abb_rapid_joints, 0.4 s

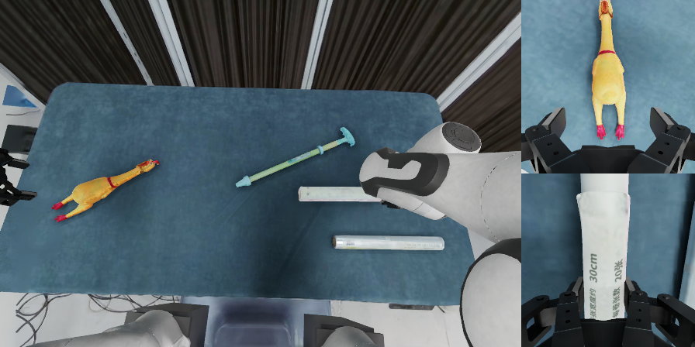R joints 6 8 -18 -149 9 157 21, 424 -349 75, 0 2 -100, -100 -7 0, 36. L joints 13 0 38 -134 -24 125 78, 348 577 202, 19 -29 -94, -83 -55 0, 85. Camera 144 -19 844, 38 4 -92, 8 -100 -1
T_ROB_R: MoveAbsJ [5.7,8.0,-17.9,-149.5,8.9,156.6,20.6], vmax, fine, tool0;
T_ROB_R: g_MoveTo 36.3;
T_ROB_L: MoveAbsJ [12.6,0.1,38.2,-134.1,-23.6,125.4,77.5], vmax, fine, tool0;
T_ROB_L: g_MoveTo 84.8;

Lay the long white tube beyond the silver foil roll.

T_ROB_R: MoveAbsJ [4.4,15.4,-16.1,-146.7,12.6,161.2,18.4], vmax, fine, tool0;
T_ROB_R: g_MoveTo 0.3;
T_ROB_L: g_MoveTo 85.0;
